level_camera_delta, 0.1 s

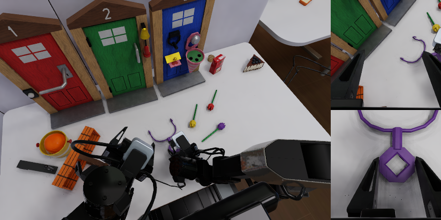R 35 665 207, -41 66 63, 84 1 54, 42. L -65 424 155, 23 40 89, 83 39 -39, 75. Camera 677, 0 88 48, 100 0 0

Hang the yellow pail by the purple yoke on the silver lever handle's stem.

R501479500500501499458 L506504521501499499459
